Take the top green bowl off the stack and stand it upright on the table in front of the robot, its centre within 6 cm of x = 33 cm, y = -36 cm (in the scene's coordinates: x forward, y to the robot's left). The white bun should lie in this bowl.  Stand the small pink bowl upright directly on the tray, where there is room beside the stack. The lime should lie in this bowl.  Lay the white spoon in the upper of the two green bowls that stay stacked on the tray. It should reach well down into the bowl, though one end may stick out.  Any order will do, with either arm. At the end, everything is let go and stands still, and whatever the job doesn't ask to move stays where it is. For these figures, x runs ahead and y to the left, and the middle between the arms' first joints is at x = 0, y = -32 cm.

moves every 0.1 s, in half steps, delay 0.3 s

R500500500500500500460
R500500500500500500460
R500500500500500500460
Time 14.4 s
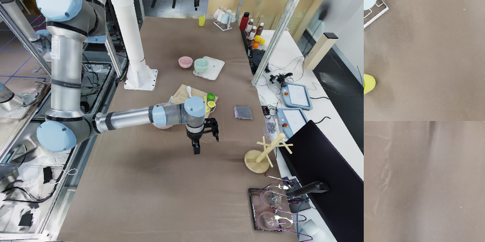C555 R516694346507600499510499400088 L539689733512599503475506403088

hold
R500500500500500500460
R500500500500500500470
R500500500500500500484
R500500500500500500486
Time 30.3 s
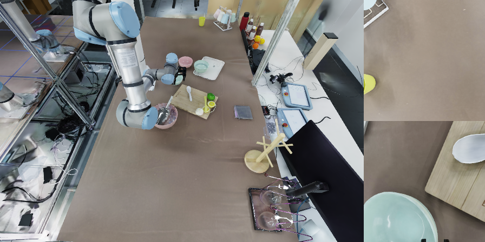C555 R484740513502595532494532405034 L539689733512599503475506403088

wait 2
R500484496
R501470490
R509448481
R519430475
R526430472
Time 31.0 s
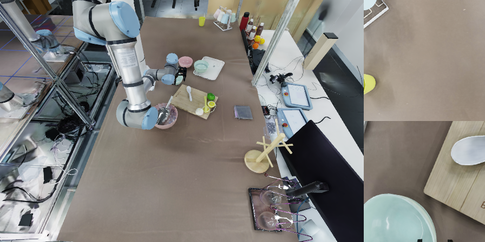C555 R485740513502595532494532405034 L539689733512599503475506403088

R530434474
R525452480
R517468487
R510482493
R504490498
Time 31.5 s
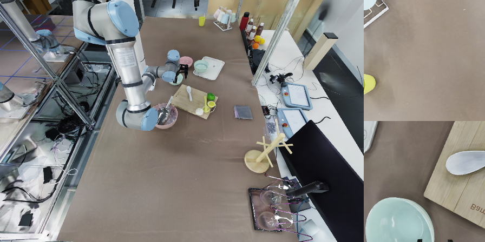C555 R488731509502595532494532405034 L539689733512599503475506403088

R500494500
hold
hold
hold
R498504502
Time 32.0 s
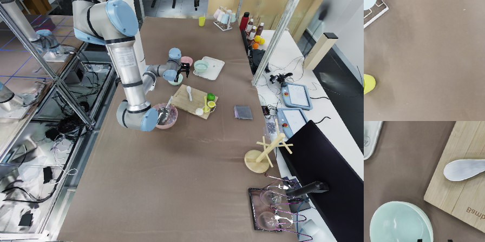C555 R490728508501595532494532405034 L539689733512599503475506403088

R498504502
R498504502
R498504502
hold
hold
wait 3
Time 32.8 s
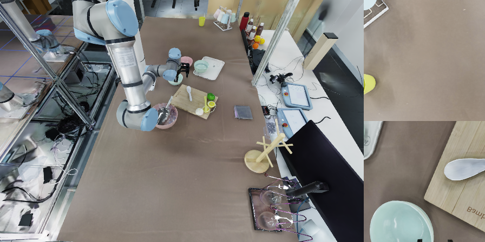C555 R489729509502595532494532405034 L539689733512599503475506403088

R502500498498504500500
R508502496496512502500
R517508491494524506500
R527512484491538511500
R541518479489552515500
R552522473485566517500
R560524466483580519500
R568526462481590521500
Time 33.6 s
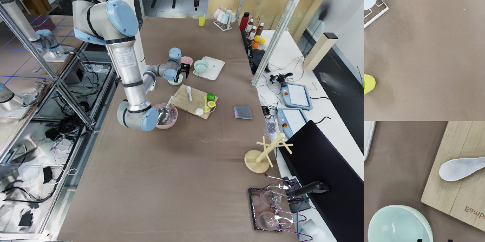C555 R491730508502596529483529406034 L539689733512599503475506403088

R572526458479600521500
R575524455477604519500
R575522453477608519500
R575518453477608515500
R571516454479604513500
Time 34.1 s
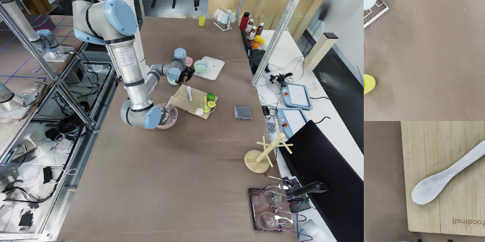C555 R500734503502598519441516421034 L539689733512599503475506403088

R565512456481598511500
R560508458483590509500
R552506463484580507500
R542502469486566505500
R533502476490548503500
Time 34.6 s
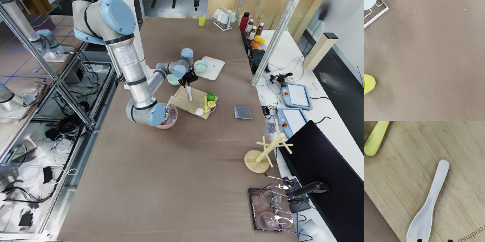C555 R511736496501600506407503462034 L539689733512599503475506403088

R521500485494530502500
R513500489496518500500
R508498494498508500500
R506498496
R504498498
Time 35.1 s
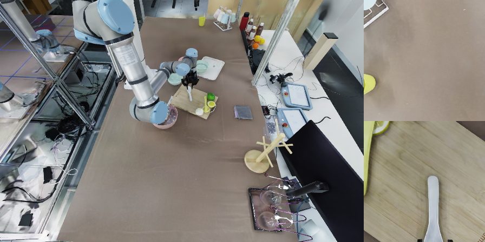C555 R516737493500600500401500489034 L539689733512599503475506403088

R504498498
R504500498
hold
hold
hold
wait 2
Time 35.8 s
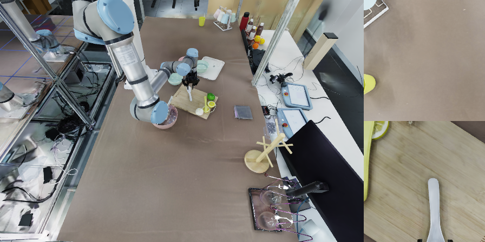C555 R516737492500600500400500491034 L539689733512599503475506403088

R500506494
R499512486500496500500
R499518480500494500500
R498522474500492500500
R498524474500492500500
R499522476500492500500
R497518480500494500500
R497518484
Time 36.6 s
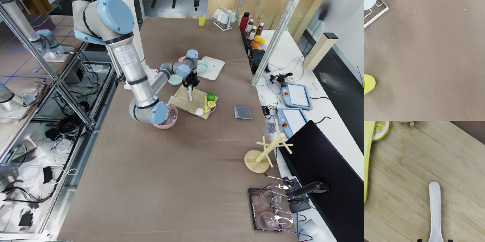C555 R516739490500600500401500488034 L539689733512599503475506403088

R497518488
R498520492
R498520494
R498520496
R496518496
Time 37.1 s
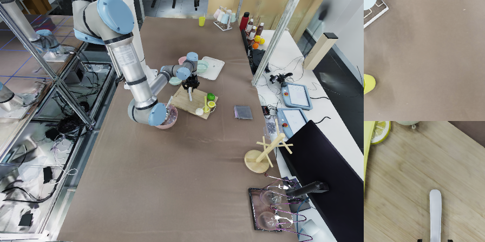C555 R517741487500600500401500486034 L539689733512599503475506403088

R496518496
R496516496
R496516498
R494514498
R494514498
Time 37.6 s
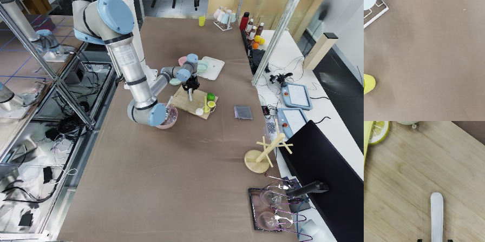C555 R517744487501600500401501486034 L539689733512599503475506403088

R494512498500498502500
R496512498
R496512498
R496512498
R496510498
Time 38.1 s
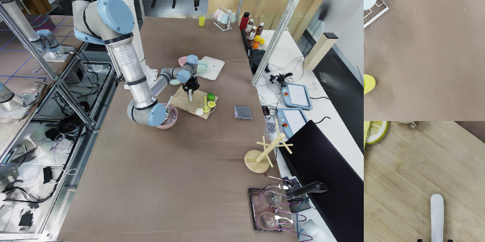C555 R517745486500600500401500485034 L539689733512599503475506403088

R496510498
R494510498
R494508500500500500466
R494506500500500500466
R494504500500500500466
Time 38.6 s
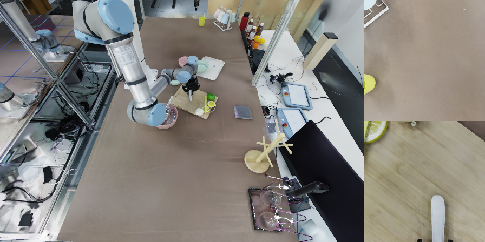C555 R517746486500600500401500485034 L539689733512599503475506403088

R496502500
R496502500498500500475
R496502500498500500486
R496502500498500500486
R496502500500500502486
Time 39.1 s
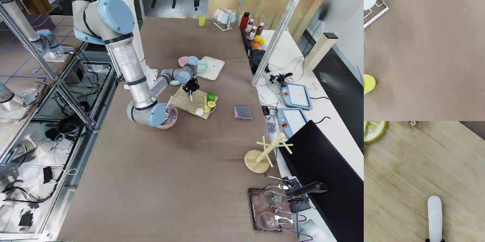C555 R517747486500600500401500485014 L539689733512599503475506403088

R496500500
R496500500
R496500500
hold
hold
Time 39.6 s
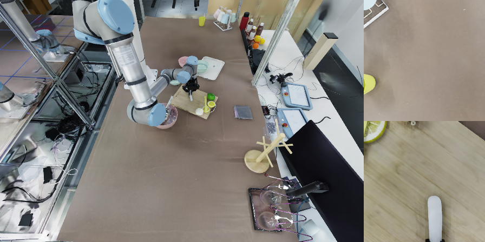C555 R516747486500600500401500485014 L539689733512599503475506403088

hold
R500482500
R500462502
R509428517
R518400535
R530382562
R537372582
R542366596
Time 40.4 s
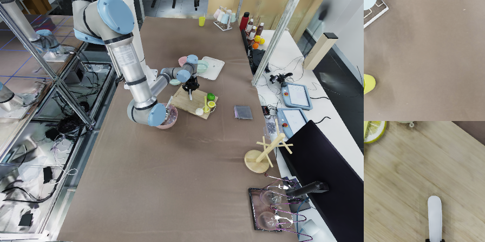C555 R516742487499600500401499485014 L539689733512599503475506403088

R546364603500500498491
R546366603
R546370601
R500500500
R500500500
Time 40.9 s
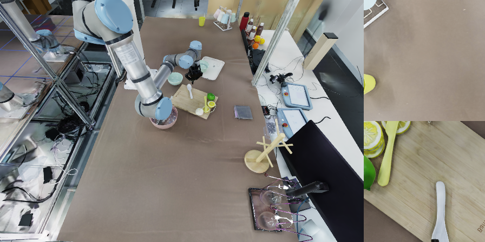C555 R522723500500600500401500485000 L539689733512599503475506403088

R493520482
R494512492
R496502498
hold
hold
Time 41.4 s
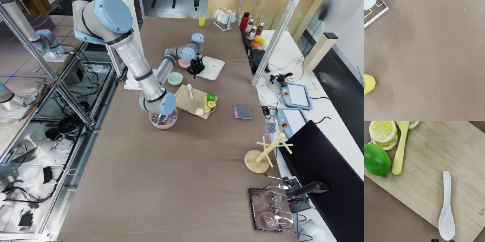C555 R524719504500600500401500485000 L539689733512599503475506403088

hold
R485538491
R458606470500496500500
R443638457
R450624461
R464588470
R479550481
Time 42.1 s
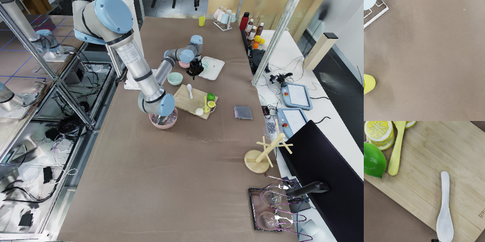C555 R521726502500600500401500484000 L539689733512599503475506403088

R489526491
R496512494
R498506498
hold
hold
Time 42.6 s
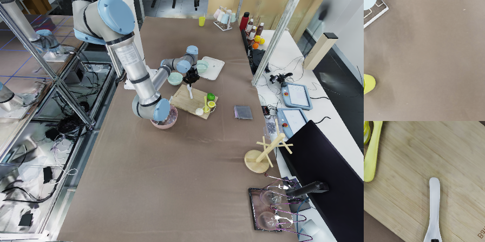C555 R516737498500600500401500483000 L539689733512599503475506403088

R502496502
R502496502
R502496502
R502496502
R502496502
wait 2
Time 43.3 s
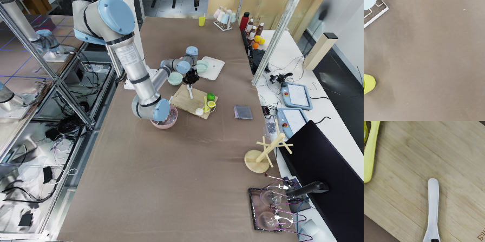C555 R516737498500600500401500483000 L539689733512599503475506403088

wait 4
R502508492500500500536
R501516484500500500536
R503520478500500500536
R502526474500500502536
R504526474500502502527
R505524476500502500513
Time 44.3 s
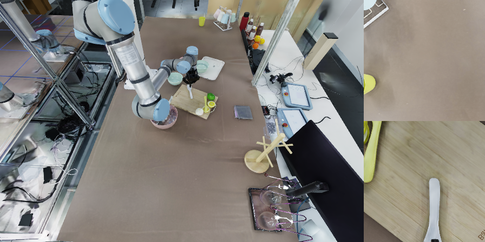C555 R517737498500600500401500483009 L539689733512599503475506403088

R503520480
R501520484
R501520488
R502522492
R500522494
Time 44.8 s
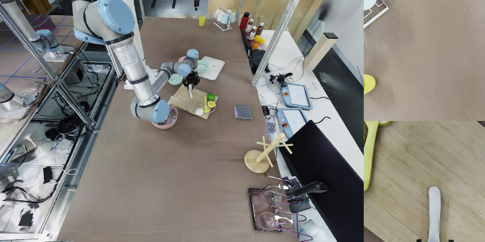C555 R517740494500600501401500483036 L539689733512599503475506403088

R500522494
R498520496
R496520496
R496518498
R496518498
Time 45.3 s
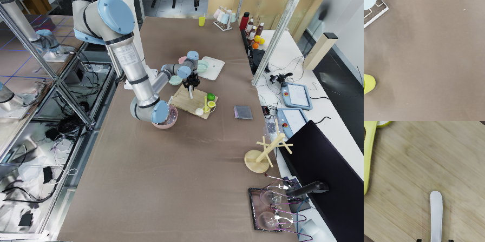C555 R518743493501600501401501484036 L539689733512599503475506403088

R496516498
R496516498
R496514496
R496514496
R496514496
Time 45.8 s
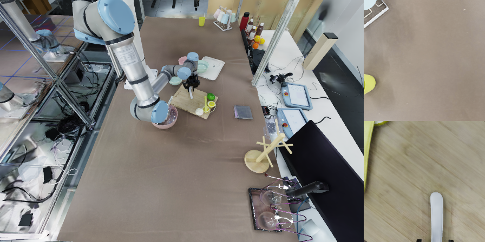C555 R518744493501600501401501484036 L539689733512599503475506403088

R496514498
R496514498
R496514498
R496514498
R496510498498500502464
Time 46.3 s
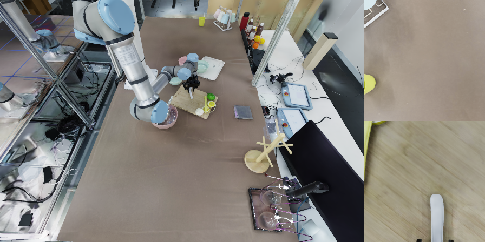C555 R518746493501600501401501484036 L539689733512599503475506403088

R496508498498500502464
R496506498498500502464
R496502500
R496502500500500500473
R498502500500500500486
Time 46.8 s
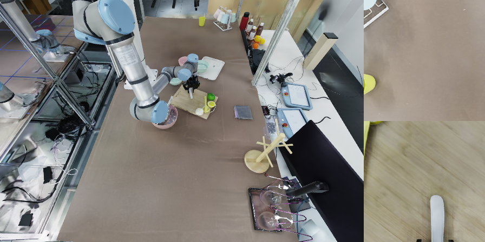C555 R518747492500600500401500484027 L539689733512599503475506403088

R498502500500500500486
R498502500500500500486
R498482502
R500462504
R507428520
R518400537
R532380560
R541370580
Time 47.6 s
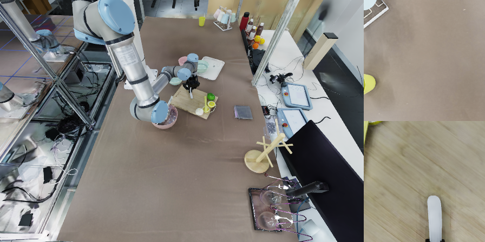C555 R517745493499600500401499484014 L539689733512599503475506403088

R546366593
R550362601
R550366601
R550368599
R543388586
